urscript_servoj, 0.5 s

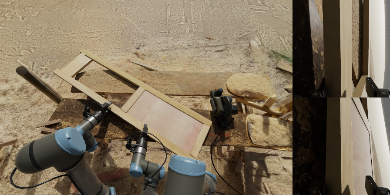R joints -17 -117 -141 1 30 -4, 470 -27 53, 88 -13 -46, 42 -28 86, 60. L joints -67 -129 -129 35 45 -55, 638 230 56, 77 -43 -46, 39 -26 89, 60. Camera 224 -39 1081, 43 0 -90, -1 -100 0
servoj([-0.2976, -2.0404, -2.4582, 0.0220, 0.5154, -0.0625]) # right
rq_move(81) # right
servoj([-1.1638, -2.2506, -2.2543, 0.6182, 0.7795, -0.9680]) # left
rq_move(81) # left

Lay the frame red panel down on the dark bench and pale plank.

servoj([-0.2432, -2.0137, -2.4644, -0.0906, 0.5162, 0.0500]) # right
rq_move(65) # right
servoj([-1.1207, -2.2358, -2.3069, 0.6128, 0.7567, -0.9127]) # left
rq_move(65) # left
